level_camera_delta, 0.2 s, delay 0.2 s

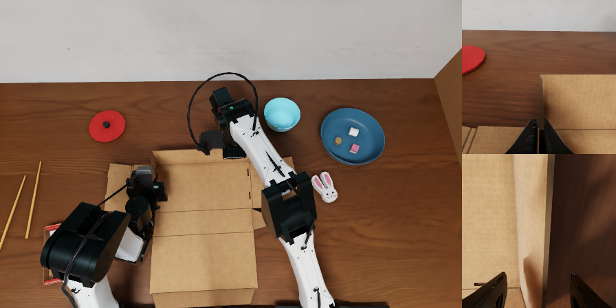R 16 840 388, 0 100 10, -5 -10 99, 44. L -226 835 320, -4 23 97, 100 0 4, 3. Camera 896, 1 91 41, 100 -1 0

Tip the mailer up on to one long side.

R499500494493500500468 L498500500500500500516
